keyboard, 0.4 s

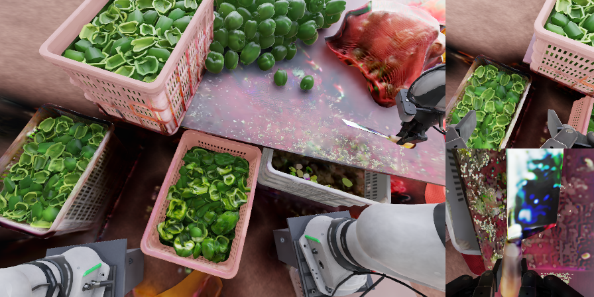R 704 604 296, 13 97 -23, 33 17 93, 28. L -477 303 206, -7 88 48, 99 1 13, 89. Camera 702, 6 93 37, 100 -6 0

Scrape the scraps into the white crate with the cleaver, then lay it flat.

R> x28
